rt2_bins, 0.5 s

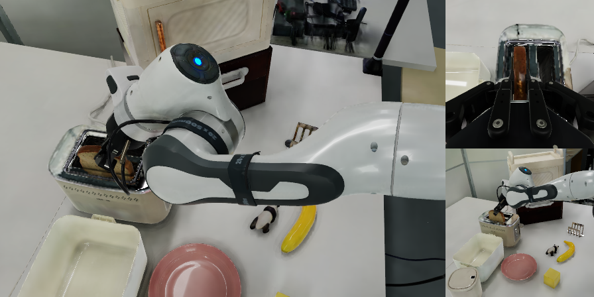R 866 -28 229, 61 8 -79, 13 -99 0, 18. Camera 512 283 820, 18 -55 -82, -95 -30 0

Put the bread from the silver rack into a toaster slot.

0 128 128 122 129 128 128 206
